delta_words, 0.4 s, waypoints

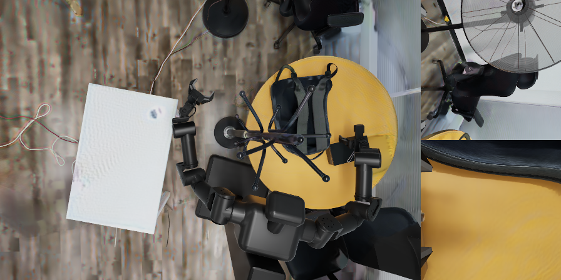R 865 1621 -30, 7 93 37, 98 -13 15, 85. L 6 1471 256, 58 25 78, 80 0 -60, 107. Camera 1746, 2 100 -3, 100 -2 0

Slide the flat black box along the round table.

R right 21 down 16 away 12 tipnear 2 ccw 2 tipright 1 close 1
